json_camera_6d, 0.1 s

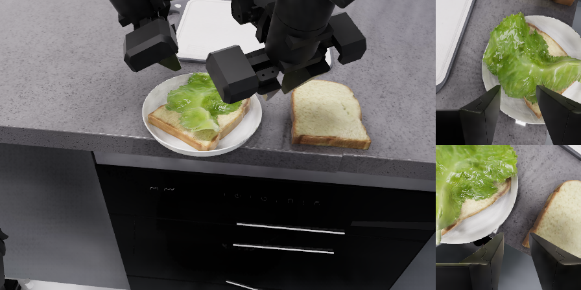R 78 -73 534, -6 44 90, 91 -34 22, 25. L -65 -127 568, 39 57 72, 17 73 -66, 35. Camera 420, 3 -69 -72
{"right": {"position": [0.078, -0.073, 0.534], "rotation": [-0.402, -0.833, 0.381, 0.914, -0.339, 0.223], "gripper": 0.025}, "left": {"position": [-0.065, -0.127, 0.568], "rotation": [0.903, -0.387, -0.187, 0.174, 0.726, -0.665], "gripper": 0.035}}

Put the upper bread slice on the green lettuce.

{"right": {"position": [0.143, -0.080, 0.552], "rotation": [-0.680, -0.665, 0.309, 0.722, -0.533, 0.441], "gripper": 0.035}, "left": {"position": [0.000, -0.122, 0.570], "rotation": [0.926, -0.283, -0.249, 0.046, 0.740, -0.671], "gripper": 0.035}}
